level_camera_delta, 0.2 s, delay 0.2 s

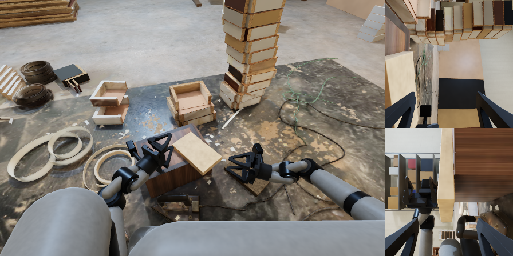R 134 585 379, -96 1 28, 1 100 1, 63. L -80 499 411, 56 0 83, 0 -100 -1, 65. Base. Camera 740, 0 72 69, 100 1 0

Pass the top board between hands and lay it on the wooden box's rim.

R462499506499498502501 L500500500500500500499 B500500499
